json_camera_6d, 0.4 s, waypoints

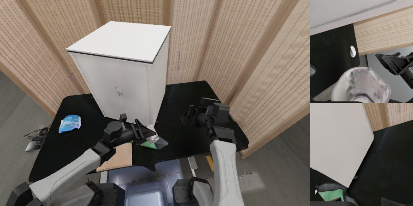R 172 86 663, -37 -30 88, 91 10 41, 74. L -15 169 632, 85 -21 49, 32 -53 -78, 66. Camera 817, -1 -66 -75
{"right": {"position": [0.172, 0.086, 0.663], "rotation": [0.207, -0.950, -0.235, 0.907, 0.097, 0.409], "gripper": 0.074}, "left": {"position": [-0.015, 0.169, 0.632], "rotation": [-0.425, -0.819, 0.386, 0.316, -0.533, -0.785], "gripper": 0.066}}

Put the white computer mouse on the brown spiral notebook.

{"right": {"position": [0.291, 0.078, 0.706], "rotation": [0.034, -0.999, -0.011, 0.965, 0.030, 0.260], "gripper": 0.074}, "left": {"position": [0.035, 0.205, 0.670], "rotation": [-0.168, -0.972, -0.166, 0.549, 0.048, -0.834], "gripper": 0.064}}
